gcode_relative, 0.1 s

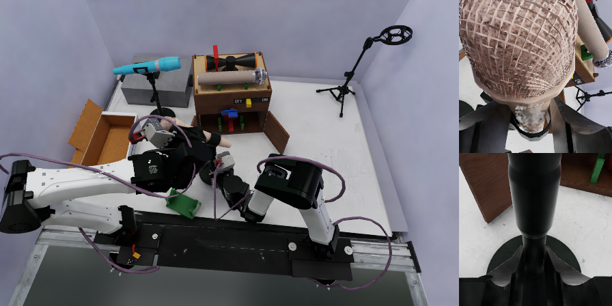R 255 57 56, 86 51 -9, 51 -86 -2, 17. L 247 107 259, 97 15 -18, 23 -57 79, 33. Camera -188 -13 849, 53 2 -85, 7 -100 2

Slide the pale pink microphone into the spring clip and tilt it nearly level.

T1 G91 G1 X0.3 Y-0.5 Z-0.1 A-0.1 B-0.1 C-0.2 S0.0
T2 G91 G1 X0.1 Y0.6 Z0.8 A0.0 B0.0 C0.0 S0.0
